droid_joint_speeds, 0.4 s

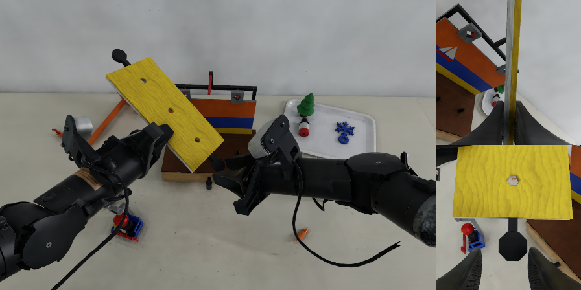R joints 19 93 -53 88 44 -98, 329 -26 216, 31 83 -47, 85 -46 -26, 38. L joints -35 79 -41 -18 -18 -43, 361 83 275, 85 -46 -27, -3 -56 83, 8. Camera 91 -20 628, 58 2 -81, 4 -100 0

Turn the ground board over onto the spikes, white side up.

[-0.01, -0.02, 0.01, -0.01, 0.01, 0.02, 0.61, 0.03, 0.00, 0.00, 0.08, 0.00, -0.07, 1.00]
